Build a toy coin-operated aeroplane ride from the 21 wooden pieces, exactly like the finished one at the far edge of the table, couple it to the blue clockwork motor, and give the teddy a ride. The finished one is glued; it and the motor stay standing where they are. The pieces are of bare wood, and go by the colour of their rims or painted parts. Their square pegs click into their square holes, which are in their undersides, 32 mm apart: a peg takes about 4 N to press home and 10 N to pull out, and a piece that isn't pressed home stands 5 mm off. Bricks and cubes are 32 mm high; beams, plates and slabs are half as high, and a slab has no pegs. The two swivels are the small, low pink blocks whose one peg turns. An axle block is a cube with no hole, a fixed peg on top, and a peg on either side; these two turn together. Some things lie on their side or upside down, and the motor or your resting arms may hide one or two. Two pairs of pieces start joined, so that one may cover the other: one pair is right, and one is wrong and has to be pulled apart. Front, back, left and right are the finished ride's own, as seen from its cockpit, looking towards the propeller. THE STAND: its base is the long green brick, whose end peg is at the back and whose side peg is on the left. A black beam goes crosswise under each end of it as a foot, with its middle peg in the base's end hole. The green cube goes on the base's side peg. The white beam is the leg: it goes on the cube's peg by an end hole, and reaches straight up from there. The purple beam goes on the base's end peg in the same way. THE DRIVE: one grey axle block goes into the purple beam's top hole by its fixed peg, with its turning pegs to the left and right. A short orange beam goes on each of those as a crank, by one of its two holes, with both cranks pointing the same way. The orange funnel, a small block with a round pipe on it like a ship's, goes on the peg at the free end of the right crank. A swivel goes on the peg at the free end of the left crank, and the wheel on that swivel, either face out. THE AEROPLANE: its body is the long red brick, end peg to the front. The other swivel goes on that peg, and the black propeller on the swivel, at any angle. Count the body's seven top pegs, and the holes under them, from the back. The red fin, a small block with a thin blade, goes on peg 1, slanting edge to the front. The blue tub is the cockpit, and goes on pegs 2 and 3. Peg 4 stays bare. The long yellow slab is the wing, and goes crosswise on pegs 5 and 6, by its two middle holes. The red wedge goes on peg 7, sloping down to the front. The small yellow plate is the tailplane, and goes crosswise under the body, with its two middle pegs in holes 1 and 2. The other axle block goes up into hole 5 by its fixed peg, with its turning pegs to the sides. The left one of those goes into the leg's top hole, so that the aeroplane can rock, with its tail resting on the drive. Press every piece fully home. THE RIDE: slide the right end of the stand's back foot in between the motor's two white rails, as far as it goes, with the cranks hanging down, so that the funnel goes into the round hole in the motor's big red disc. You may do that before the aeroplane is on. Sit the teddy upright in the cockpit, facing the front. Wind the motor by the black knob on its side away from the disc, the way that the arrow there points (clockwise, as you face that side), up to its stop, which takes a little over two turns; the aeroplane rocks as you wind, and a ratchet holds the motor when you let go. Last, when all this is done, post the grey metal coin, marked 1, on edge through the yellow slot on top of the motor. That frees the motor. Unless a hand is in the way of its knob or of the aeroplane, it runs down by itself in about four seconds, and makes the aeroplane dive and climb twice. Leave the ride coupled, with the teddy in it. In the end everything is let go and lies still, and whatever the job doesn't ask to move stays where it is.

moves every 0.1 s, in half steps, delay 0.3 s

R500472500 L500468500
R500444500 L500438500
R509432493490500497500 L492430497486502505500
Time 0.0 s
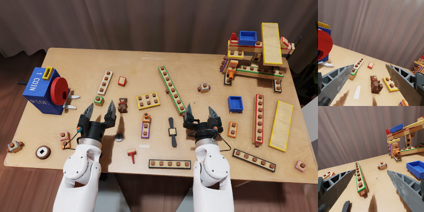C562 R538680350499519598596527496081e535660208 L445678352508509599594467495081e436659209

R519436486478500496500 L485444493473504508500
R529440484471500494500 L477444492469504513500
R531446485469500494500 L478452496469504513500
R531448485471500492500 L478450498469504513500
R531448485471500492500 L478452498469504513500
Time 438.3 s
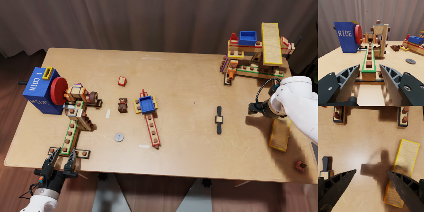C562 R605694344507597523598497482078e598598258 L412696312507526596600500492049e386627194

R555500465502518500500
R546500472502514500500
R525500484502508502500
R519500488502508502500
R519500488500508502500
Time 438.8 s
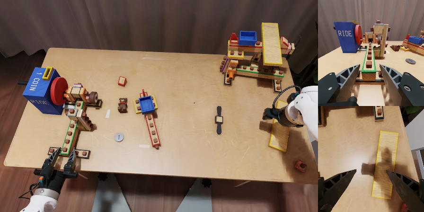C562 R616694337509597524595499470078e601597251 L412696312507526596600500492049e386627194

R523500486500508500500
R519500488500506500500
R515500489502504500500
R513500491502504500500e502488496
R513500491500506502500e502488498
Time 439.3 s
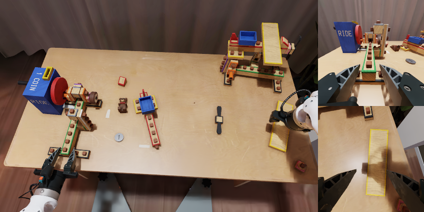C562 R620694335510597524593500464078e602597249 L412696312507526596600500492049e386627194

R513496493
R508496497
R504500498
hold
hold
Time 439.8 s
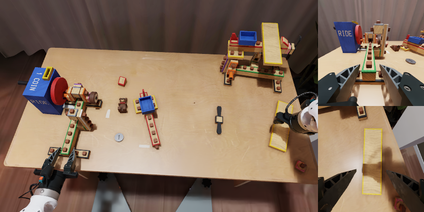C562 R623694332510596524592500461078e603596248 L412696312507526596600500492049e386627194

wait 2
R502518504500502498500
R505532508
R500536506
R502530506
R502526506
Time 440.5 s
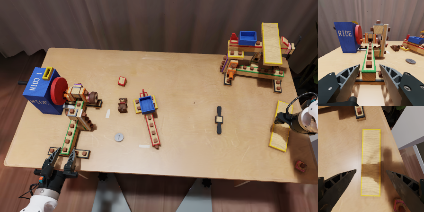C562 R624696333511596525592500460078e603596249 L412696312507526596600500492049e386627194

R500522504
R500518502498500500500
R500514502
R500514504
R500514502
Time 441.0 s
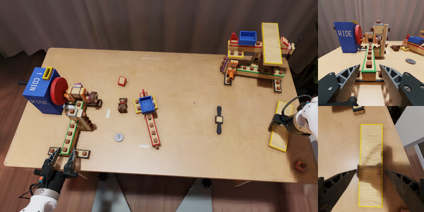C562 R625702334511596524592500460078e600599253 L412696312507526596600500492049e386627194

R500516502
R500510502500500500460
R498504500500500500460
R500502500500500500460
R500502500500500500460
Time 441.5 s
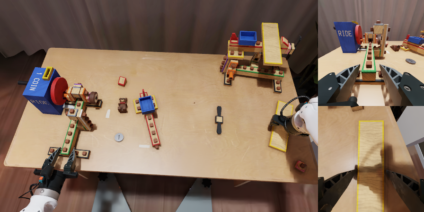C562 R625705335511597524591500460065e599601255 L412696312507526596600500492049e386627194

R500502500500500500460
R498502500500500498460
hold
hold
hold
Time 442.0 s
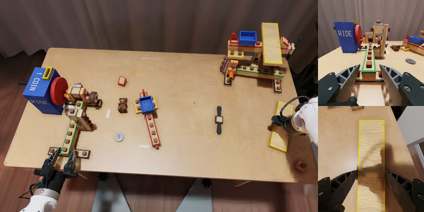C562 R625705335511597524591499460063e599601255 L412696312507526596600500492049e386627194

hold
R498474500
R496446498500498500490
R474426502502486502490
R452426502504474500490
R434446503504466500490
